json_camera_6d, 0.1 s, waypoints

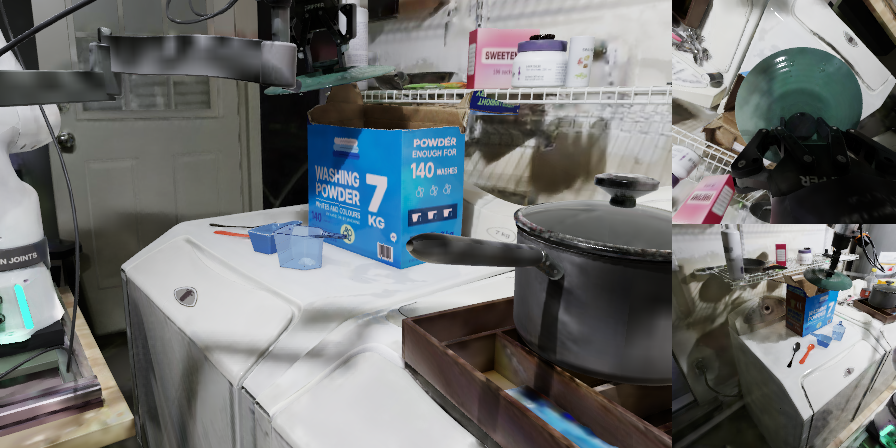R -18 -289 977, 18 93 33, -94 5 34, 55. Camera 307, 0 -97 -24
{"arm": {"position": [-0.018, -0.289, 0.977], "rotation": [-0.301, 0.374, -0.877, -0.937, 0.053, 0.344], "gripper": 0.055}}

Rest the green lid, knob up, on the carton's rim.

{"arm": {"position": [0.051, -0.296, 0.989], "rotation": [-0.260, 0.360, -0.896, -0.956, 0.034, 0.291], "gripper": 0.015}}
